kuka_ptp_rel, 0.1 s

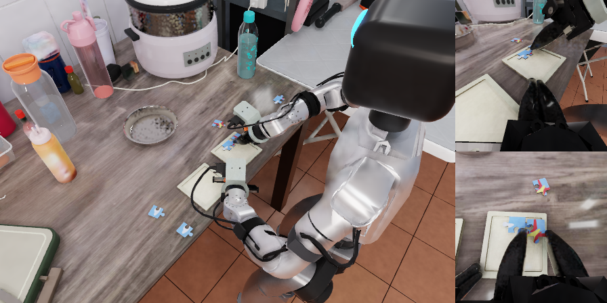R joints -41 -44 59 -10 100 11 -76, 324 -115 26, 63 -16 -76, -24 -97 1, 28. L joints -25 28 -49 21 -27 -9 -26, 286 -10 12, 41 -84 -36, -90 -44 0, 0. Camera 57 466 741, 30 -56 -78, -88 -47 0

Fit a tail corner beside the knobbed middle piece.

R: PTP_REL {A1 -0.19, A2 0.92, A3 0.09, A4 1.69, A5 -0.38, A6 -0.11, A7 0.58}
R: GRIP(21.4)
L: PTP_REL {A1 0.00, A2 0.12, A3 0.02, A4 -0.28, A5 -0.06, A6 0.18, A7 0.05}
L: GRIP(0.1)
